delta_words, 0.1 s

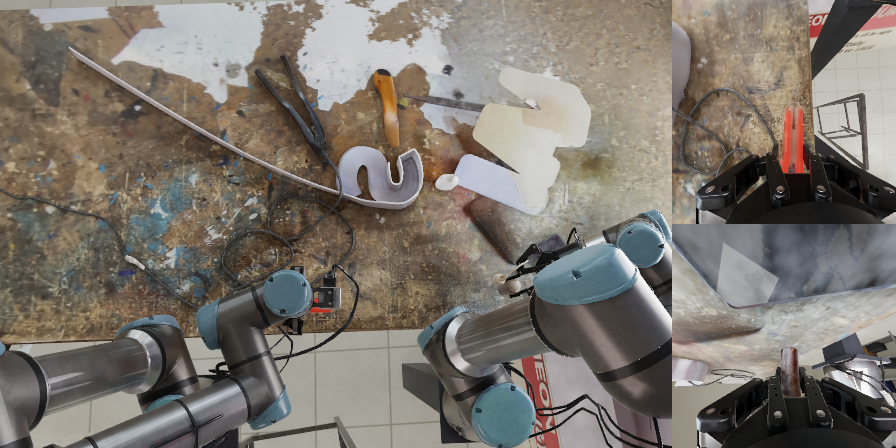R 384 1272 109, -80 50 -33, 39 0 -92, 30. L -78 1257 75, 0 100 0, -3 0 -100, 42. Camera 1333, 0 98 19, 100 0 0

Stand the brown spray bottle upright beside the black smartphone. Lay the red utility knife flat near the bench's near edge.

R right 2 down 11 tipaway 0 open 28 L right 85 down 31 near 1 ccw 3 close 41
